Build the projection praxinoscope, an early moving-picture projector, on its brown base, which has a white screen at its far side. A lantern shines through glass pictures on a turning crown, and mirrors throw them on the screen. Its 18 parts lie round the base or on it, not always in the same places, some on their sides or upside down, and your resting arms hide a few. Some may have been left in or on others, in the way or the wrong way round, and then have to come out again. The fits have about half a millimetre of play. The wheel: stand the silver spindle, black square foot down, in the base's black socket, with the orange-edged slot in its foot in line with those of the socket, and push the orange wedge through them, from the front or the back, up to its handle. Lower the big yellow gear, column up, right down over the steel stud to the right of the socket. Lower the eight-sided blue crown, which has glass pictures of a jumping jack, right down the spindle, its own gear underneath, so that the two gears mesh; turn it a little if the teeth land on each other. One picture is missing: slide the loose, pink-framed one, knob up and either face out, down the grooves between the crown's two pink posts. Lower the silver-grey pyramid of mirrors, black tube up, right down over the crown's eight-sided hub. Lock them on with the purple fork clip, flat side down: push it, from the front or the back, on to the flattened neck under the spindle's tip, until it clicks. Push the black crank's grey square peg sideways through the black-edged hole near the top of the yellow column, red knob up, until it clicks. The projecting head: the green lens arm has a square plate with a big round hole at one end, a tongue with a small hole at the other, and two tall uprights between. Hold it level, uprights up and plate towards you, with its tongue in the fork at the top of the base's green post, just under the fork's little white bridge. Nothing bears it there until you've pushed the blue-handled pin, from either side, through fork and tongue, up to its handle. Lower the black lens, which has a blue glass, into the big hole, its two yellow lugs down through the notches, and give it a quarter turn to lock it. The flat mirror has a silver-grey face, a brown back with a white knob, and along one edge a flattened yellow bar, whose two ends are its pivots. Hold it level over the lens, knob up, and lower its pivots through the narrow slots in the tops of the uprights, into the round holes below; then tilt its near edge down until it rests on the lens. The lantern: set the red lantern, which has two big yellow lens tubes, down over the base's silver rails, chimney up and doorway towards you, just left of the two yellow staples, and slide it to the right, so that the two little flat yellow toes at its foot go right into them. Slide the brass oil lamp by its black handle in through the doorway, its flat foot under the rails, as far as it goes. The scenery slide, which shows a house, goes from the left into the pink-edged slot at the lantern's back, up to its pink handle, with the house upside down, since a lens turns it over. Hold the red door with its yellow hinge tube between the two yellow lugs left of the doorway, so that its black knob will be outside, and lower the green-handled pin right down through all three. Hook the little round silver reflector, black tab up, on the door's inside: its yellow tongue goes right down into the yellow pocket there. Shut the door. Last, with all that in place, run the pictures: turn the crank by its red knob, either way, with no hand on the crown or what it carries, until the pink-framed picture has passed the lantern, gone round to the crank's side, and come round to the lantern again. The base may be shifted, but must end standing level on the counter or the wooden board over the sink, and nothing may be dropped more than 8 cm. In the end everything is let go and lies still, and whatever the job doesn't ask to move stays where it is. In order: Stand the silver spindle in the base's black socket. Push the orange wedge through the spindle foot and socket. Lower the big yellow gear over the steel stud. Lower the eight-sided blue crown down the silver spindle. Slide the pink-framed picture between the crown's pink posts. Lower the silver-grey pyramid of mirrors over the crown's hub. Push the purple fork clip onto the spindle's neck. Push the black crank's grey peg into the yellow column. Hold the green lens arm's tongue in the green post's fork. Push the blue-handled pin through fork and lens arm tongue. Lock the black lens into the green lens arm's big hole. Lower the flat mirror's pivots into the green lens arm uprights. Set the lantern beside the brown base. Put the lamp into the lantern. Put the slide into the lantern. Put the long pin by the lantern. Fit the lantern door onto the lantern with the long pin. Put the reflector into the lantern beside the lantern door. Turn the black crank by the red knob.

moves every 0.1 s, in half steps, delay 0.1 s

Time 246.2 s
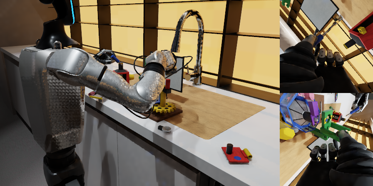C519 R511546475440533573423498437017e499546394 L468545514598502479519444581013e393563474

L541498475461518481490
L541496473463520481490
L543494472463520481490
L541496471461520481490
